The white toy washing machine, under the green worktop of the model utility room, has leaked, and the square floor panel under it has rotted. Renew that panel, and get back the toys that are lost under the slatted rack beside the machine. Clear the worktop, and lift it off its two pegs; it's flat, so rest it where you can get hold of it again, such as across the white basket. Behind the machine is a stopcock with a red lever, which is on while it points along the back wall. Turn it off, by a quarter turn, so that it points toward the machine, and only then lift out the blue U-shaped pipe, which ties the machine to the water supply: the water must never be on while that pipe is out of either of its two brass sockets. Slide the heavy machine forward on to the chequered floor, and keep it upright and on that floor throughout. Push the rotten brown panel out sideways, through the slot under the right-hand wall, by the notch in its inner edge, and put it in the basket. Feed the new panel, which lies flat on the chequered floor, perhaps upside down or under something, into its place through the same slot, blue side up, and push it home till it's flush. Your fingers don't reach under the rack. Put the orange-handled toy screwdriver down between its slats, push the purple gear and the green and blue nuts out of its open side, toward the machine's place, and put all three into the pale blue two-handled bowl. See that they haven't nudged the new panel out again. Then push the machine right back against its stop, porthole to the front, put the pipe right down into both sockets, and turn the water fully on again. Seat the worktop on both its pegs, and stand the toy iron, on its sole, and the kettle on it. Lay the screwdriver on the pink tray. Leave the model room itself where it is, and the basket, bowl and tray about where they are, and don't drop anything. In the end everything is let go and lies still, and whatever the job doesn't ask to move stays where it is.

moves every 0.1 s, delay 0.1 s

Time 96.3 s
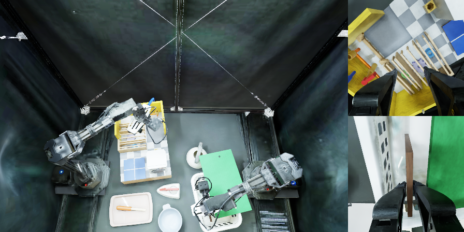C563 R546787265513599502597487520009 L465749357509599496456500410040

R499499500500500501511
hold
hold
hold
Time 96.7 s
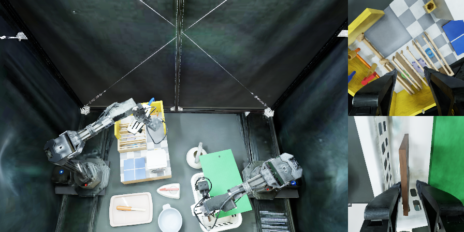C563 R546788265512599502597487520021 L465749357509599496456500410040

hold
R500490500
R500480500
R499465500
R498455499
R498457499
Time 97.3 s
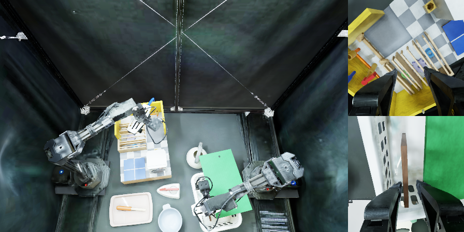C563 R546781265513599503597486519021 L465749357509599496456500410040

R498462499
R498476499
R498486499
R498492499
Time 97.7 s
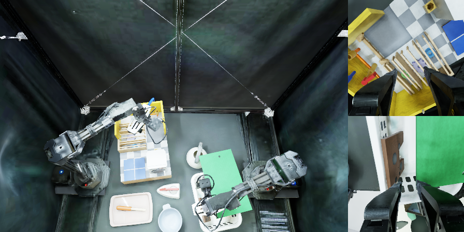C563 R546772265513599503597486519021 L465749357509599496456500410040

R498493499
R499496499
R500497499
hold
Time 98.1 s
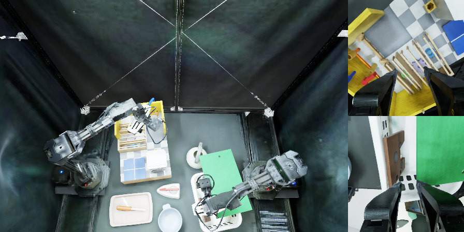C563 R545770265512599502597488519021 L465749357509599496456500410040

hold
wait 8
L495505493502506501500
L490510487504513503500
L487511481506518503500
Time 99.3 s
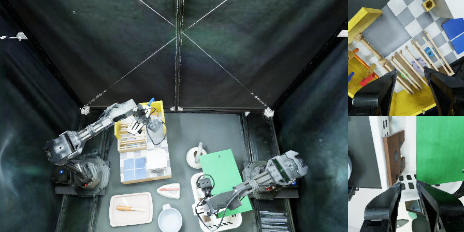C563 R545770265512599502597488519021 L463751356507600496452500412040

L486511479507519503500
L485512479507519503500
L485513480507519503500
L485514481507519503500
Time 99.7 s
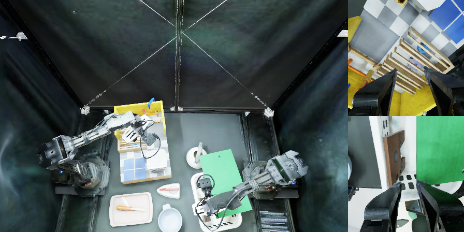C563 R545770265512599502597488519021 L459756348502600502433503426040

L484514481506519503500
L484514481506520504500
L485514481507520504500
L485514481507519504500
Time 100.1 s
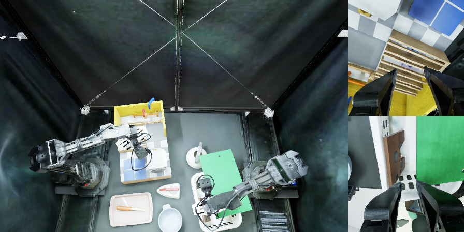C563 R545770265512599502597488519021 L453762341498600509417504444040

L486515481506519504500
L490510488504513502500
L492511491504511502500
L493513493504511503500
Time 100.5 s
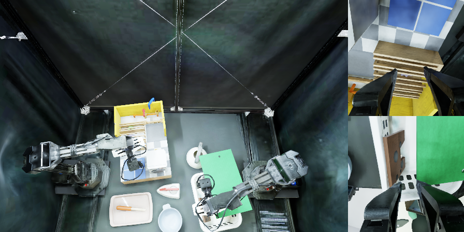C563 R545770265512599502597488519021 L449766335497599516407503462040

L494514492504512503500
L497508496503508502500
L498507499502506501500
L499508500502506501500
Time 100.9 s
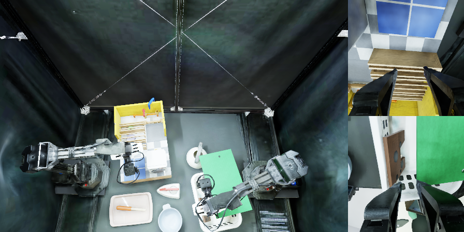C563 R545770265512599502597488519021 L447770333497598520404502473040

L499510500502507501500
L499509500502507502500
L500509500502506502500
L500509500503506502500
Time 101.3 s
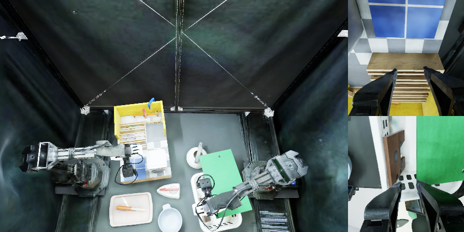C563 R545770265512599502597488520021 L447772333497597522402501480040

L500507499502505501500
L499505500
L500503501
L499502501
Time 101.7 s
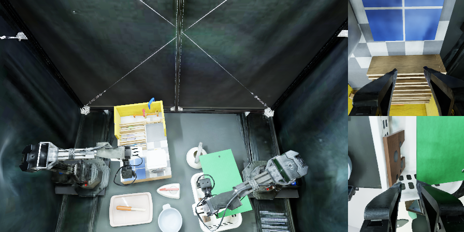C563 R545770265512599502597488520021 L447774333497597524401501485040

hold
hold
hold
hold
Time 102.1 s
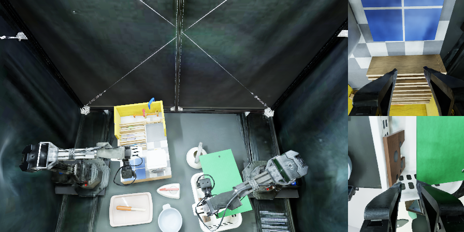C563 R545770265512599502597488520021 L447774333497597525401501485040

R500496511 L500510499
R499491521 L500520498
R500486532 L501524497
R500484540 L500524498
R501486536 L500518499
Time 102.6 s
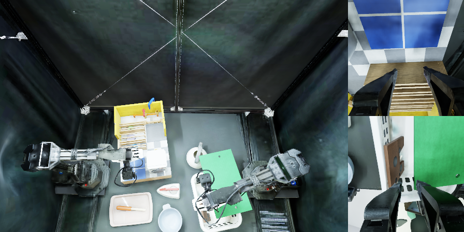C563 R545766271511599502597489521021 L447780332497597525401501486040

R502488536 L500517499
R503486538 L499518499
R502487535 L499517499
R501487532 L500510499
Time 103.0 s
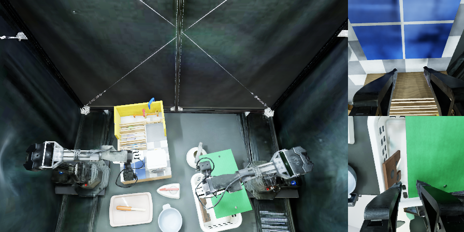C563 R546761283512599502597488521021 L447786332497597525401501486040

R500487530 L500504499
R501494519493497500500 L499502499
R502503507486494500500 L499502499
R501508499482493500500
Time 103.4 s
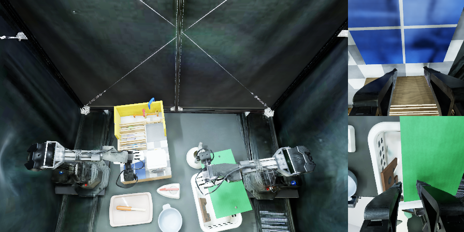C563 R546758291512599497596489524021 L447788332497597525401501486040

R503511496481494500500
R502509495480494502500
R502509495479495503500
R500505496479496505505 L500500494
